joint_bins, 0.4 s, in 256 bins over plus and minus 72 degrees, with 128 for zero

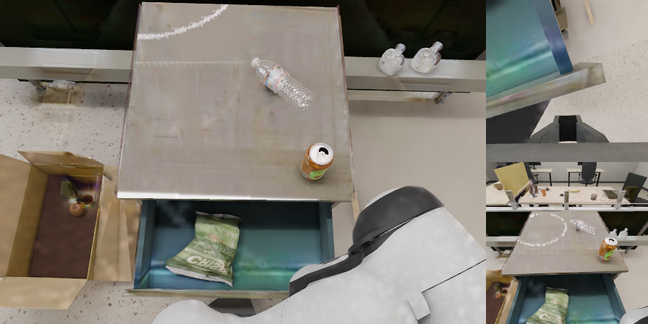R joints -55 48 -14 -152 -14 185 11, 67 -271 -114, -24 16 -96, -33 -94 -7, 0. Camera 146 -36 901, 31 0 -95, 1 -100 0

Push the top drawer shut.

128 133 129 131 128 130 128 0
